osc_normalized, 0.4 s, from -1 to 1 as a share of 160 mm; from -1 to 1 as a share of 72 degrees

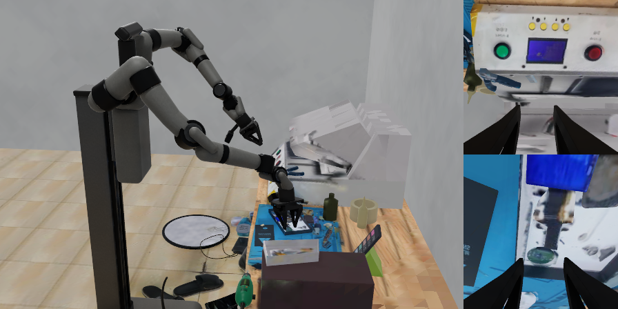R 568 -102 28, 14 -22 -97, 85 52 0, 38. L 435 239 220, 62 3 -79, -5 100 0, 31. Camera 562 -1744 889, -11 93 -34, 99 12 0

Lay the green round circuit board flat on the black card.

[-0.001, -0.019, -0.024, 0.026, 0.011, -0.042, 0.13, 0.000, 0.000, 0.000, 0.000, 0.000, 0.000, 0.29]
